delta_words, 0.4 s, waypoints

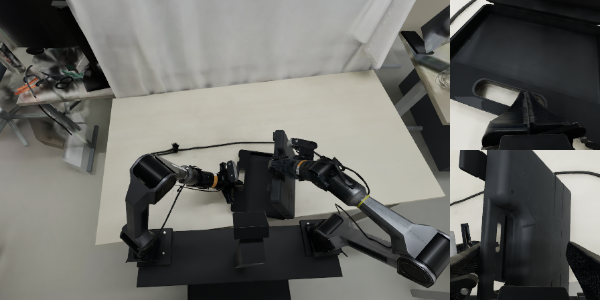R 197 753 316, -18 89 43, 96 26 -12, 100. L 47 919 315, 74 66 12, 18 -3 -98, 0. Camera 956, -1 89 45, 100 1 0

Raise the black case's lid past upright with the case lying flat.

R right 71 up 4 near 14 tipaway 3 cw 2 tipright 2 open 1 L left 17 down 24 near 5 tipnear 2 ccw 1 tipleft 5
